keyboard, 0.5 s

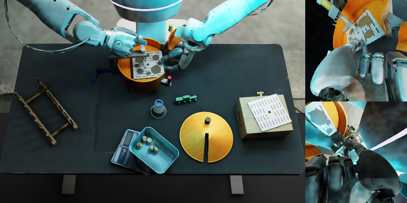R -48 1001 734, 49 70 52, -69 -6 72, 12, tips -42 -86 196, -41 -106 196, -24 -78 97, -3 -79 92, 16 -86 82. L 31 1135 705, -93 37 3, 37 93 3, 4, tips -39 91 189, -39 102 188, -24 80 99, -4 81 93, 15 86 83. Camera 1223, 0 91 43, 100 0 0

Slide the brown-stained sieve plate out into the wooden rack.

R> x6 L> d69 w6 k1 j17 x4 thumb 1 1 -1 index 0 -1 -1
